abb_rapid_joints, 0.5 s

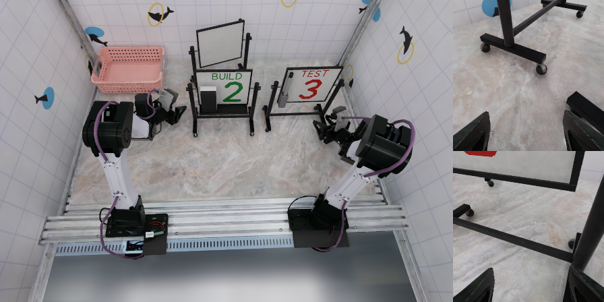R joints -31 101 27 46 -55 -23, 364 -376 78, 87 41 -28, 42 -91 -2, 59. L joints -4 117 48 45 32 15, 473 187 58, 74 -58 -35, -62 -78 -2, 57. Camera -200 29 881, 48 -3 -88, -4 -100 2
T_ROB_R: MoveAbsJ [-31.5,101.1,26.6,46.0,-54.6,-22.8], vmax, fine, tool0;
T_ROB_R: g_MoveTo 59.2;
T_ROB_L: MoveAbsJ [-4.3,117.5,47.8,44.8,32.3,14.6], vmax, fine, tool0;
T_ROB_L: g_MoveTo 56.7;

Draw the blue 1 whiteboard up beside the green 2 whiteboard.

T_ROB_R: g_MoveTo 58.4;
T_ROB_L: MoveAbsJ [-5.6,130.3,70.9,39.3,35.2,11.1], vmax, fine, tool0;
T_ROB_L: g_MoveTo 56.0;
